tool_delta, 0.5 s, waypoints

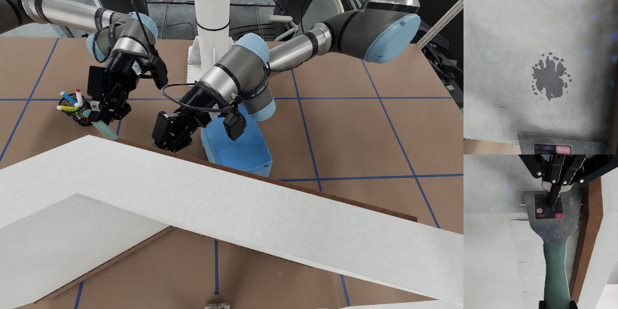R -261 352 233, -12 -1 -99, 0 -100 1, 27. L -139 354 151, -65 21 -73, -14 -98 -16, 1. Camera 703, 5 91 42, 100 -5 0

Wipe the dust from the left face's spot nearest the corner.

R466499486501500499474 L524492496500500500501
